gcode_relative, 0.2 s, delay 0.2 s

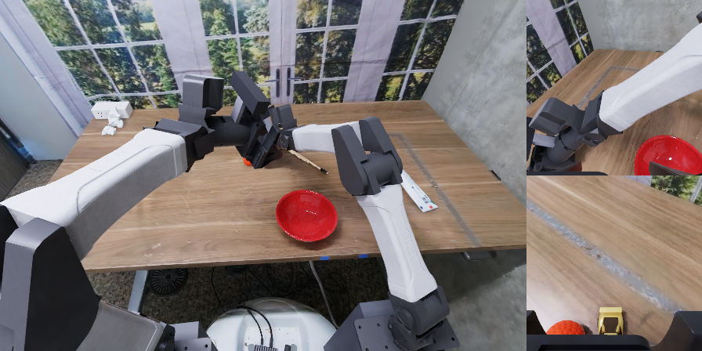R 575 -3 15, 64 50 -59, 62 -78 1, 44. L 352 -4 245, 42 -84 -34, -91 -39 -16, 74. Camera -98 55 622, 68 -7 -73, -10 -99 0

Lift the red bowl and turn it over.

T1 G91 G1 X-14.4 Y-18.2 Z22.8 A-0.1 B4.0 C-1.7 S42.8
T2 G91 G1 X-1.5 Y-0.7 Z-1.3 A0.1 B0.1 C-0.3 S74.0
